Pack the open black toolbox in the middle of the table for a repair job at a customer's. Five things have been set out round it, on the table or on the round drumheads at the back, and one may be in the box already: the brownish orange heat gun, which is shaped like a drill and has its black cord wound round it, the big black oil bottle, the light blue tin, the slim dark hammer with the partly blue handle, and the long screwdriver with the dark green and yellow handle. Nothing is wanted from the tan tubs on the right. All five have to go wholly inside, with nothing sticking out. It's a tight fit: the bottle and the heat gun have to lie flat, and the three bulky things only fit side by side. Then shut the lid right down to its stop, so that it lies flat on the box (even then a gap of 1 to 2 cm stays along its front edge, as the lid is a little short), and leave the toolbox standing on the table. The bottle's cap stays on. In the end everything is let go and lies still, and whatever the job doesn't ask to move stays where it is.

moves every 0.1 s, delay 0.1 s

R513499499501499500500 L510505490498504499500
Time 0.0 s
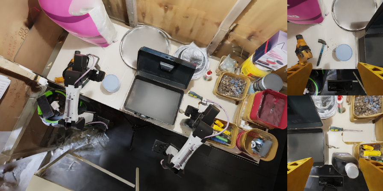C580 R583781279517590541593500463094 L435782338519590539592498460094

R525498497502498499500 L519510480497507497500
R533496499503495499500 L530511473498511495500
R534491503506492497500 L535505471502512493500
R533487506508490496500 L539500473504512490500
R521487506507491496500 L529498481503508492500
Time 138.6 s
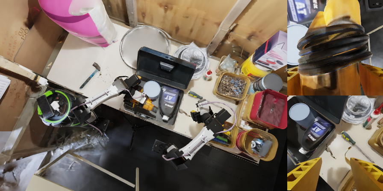C580 R586799284481582554594499533057 L494822301539589476451498413087

hold
hold
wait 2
L496511497499500502490
L492523493497500505490
L493531493497500505490
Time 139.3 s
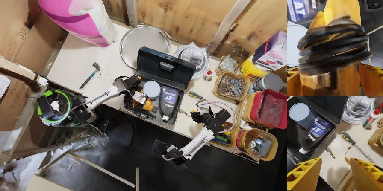C580 R586799284481582554594499533057 L494824300539588474451497413087

L497532495498500503490
L500530499
L499528499
L499527499500499501490
L499525500
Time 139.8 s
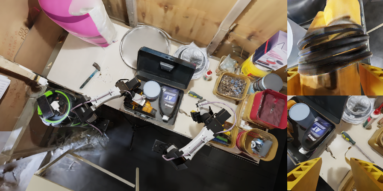C580 R586799284481582554594499533057 L493836298537589473450495413087

L499517500
L498515500500499501490
L498514500
L497515499
L498513500500500501490
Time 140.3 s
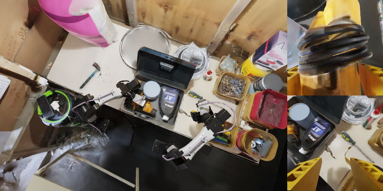C580 R586799284481582554594499533057 L494843299539589474451496413087

L499512500
L500511501
L501509501501500500490
L502505501
L501503501501500499490
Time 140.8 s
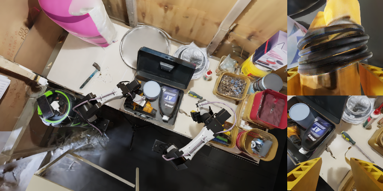C580 R586799284481582554594499533057 L494847299539588475451497413087

L500503501
L500503500
L498503501
L498503501
L498503501
L498503500
L498503501
L498503501
L498503500
L498503501
L498503500
L498503500
L498503500
L498505500500500502514
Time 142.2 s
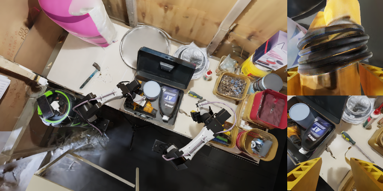C580 R586799284481582554594499533057 L495847299541588475451498413087

L497506500500500502508
L500505502501500501507
L500505503502499501500
L501495504502499500500
L501484505502499500500
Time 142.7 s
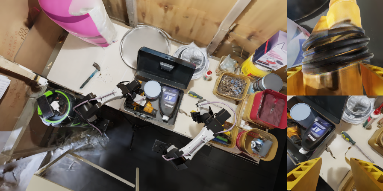C580 R586799284481582554594499533057 L496846300543587475450500413094

L501474506
L503463508504499499500
L506453510505499497500
L505449511505499497500
L498445511504499499500
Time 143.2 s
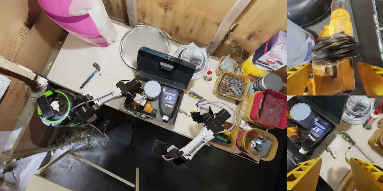C580 R586799284481582554594499533057 L496838300543587474450499413094

L491442510503499501500
L478455513503493501500
L468470518503487500500
L467484515502486502500
L462497514500484503500
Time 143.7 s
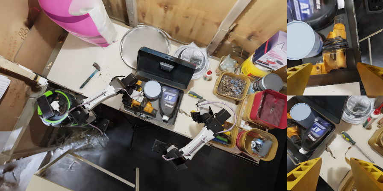C580 R586799284481582554594499533057 L491821302545586477455500411094

L457506516499482504500
L458507518500482504500
L460504520501482502460
L459504521502481501460
L461505520501482501472
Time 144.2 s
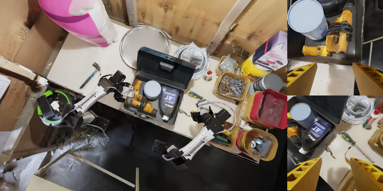C580 R586799284481582554594499533057 L478822308549586487475500403064

L461505518501482501490
L460505519501482501495
L461505516501483501500
L461505517501483501500
L459506517500483501500
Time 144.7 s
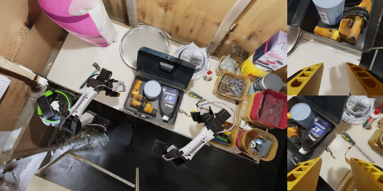C580 R586799284481582554594499533057 L464823317553585501499501400045

L461506515500485501500
L460506514500485501500
L459506514501484501500
L462506513501486501500
L462506513500485501500
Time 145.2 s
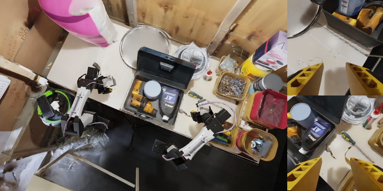C580 R586799284481582554594499533057 L449825324554583514523501403045

L460507513499484500500
L463507511499486501500
L462509511498485500500
L460511512497484500500
L463512510496485500500
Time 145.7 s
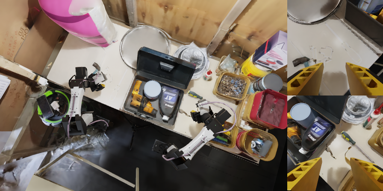C580 R586799284481582554594499533057 L435826332551581528544503410045

L464512509495485500500
L461512511496484499500
L464511510496485499500
L466509510496486499500
L470507510497487499500
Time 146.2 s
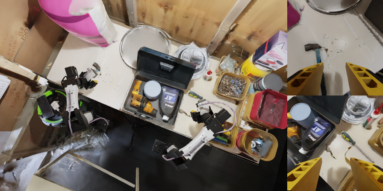C580 R586799284481582554594499533057 L422829338547580537561501421045

L471505511497487500500
L475503510497488500500
L478502509497490500500
L480500509498491501500
L482498509499492501500
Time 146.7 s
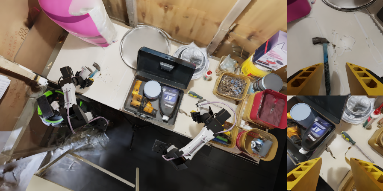C580 R586799284481582554594499533057 L414831341544580542570499429045

L483497509500493501500
L483497509500493501500
L483497509499493501500
L483497508499494502500
L485497507499494502500
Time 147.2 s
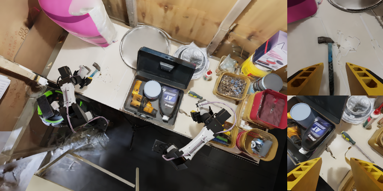C580 R586799284481582554594499533057 L411831344542579546573501432045

L487497505499495502500
L489498504498496501500
L489498503498496501500
L489498503498496502500
L490498503498496502500
